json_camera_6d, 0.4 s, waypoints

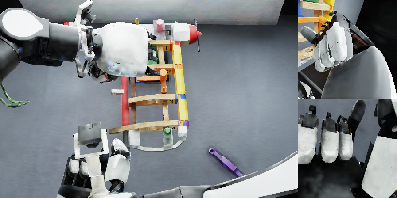R -73 98 630, 47 -38 80, 67 -44 -60, 22, tips 38 96 69, 40 50 74, 25 72 4, 40 72 -9, 54 69 -26. L -52 -52 681, 5 64 77, 100 -7 -1, 20, tips 31 -92 68, 31 -48 68, 17 -69 6, 31 -69 -8, 46 -70 -20. Camera 745, 0 -44 -90
{"right": {"position": [-0.073, 0.098, 0.630], "rotation": [-0.577, -0.815, -0.053, 0.670, -0.435, -0.602], "gripper": 0.022, "thumb": [0.038, 0.096, 0.069], "index": [0.040, 0.050, 0.074], "middle": [0.025, 0.072, 0.004], "ring": [0.040, 0.072, -0.009], "little": [0.054, 0.069, -0.026]}, "left": {"position": [-0.052, -0.052, 0.681], "rotation": [-0.048, -0.766, 0.641, 0.998, -0.070, -0.008], "gripper": 0.020, "thumb": [0.031, -0.092, 0.068], "index": [0.031, -0.048, 0.068], "middle": [0.017, -0.069, 0.006], "ring": [0.031, -0.069, -0.008], "little": [0.046, -0.070, -0.020]}}

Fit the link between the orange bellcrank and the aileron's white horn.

{"right": {"position": [0.020, 0.084, 0.614], "rotation": [-0.335, -0.917, -0.215, 0.929, -0.283, -0.238], "gripper": 0.028, "thumb": [0.038, 0.096, 0.069], "index": [0.040, 0.051, 0.074], "middle": [0.025, 0.072, 0.004], "ring": [0.040, 0.072, -0.009], "little": [0.054, 0.069, -0.026]}, "left": {"position": [-0.050, -0.052, 0.681], "rotation": [-0.049, -0.768, 0.639, 0.998, -0.068, -0.006], "gripper": 0.026, "thumb": [0.031, -0.092, 0.068], "index": [0.031, -0.048, 0.068], "middle": [0.017, -0.069, 0.006], "ring": [0.031, -0.069, -0.008], "little": [0.046, -0.070, -0.020]}}
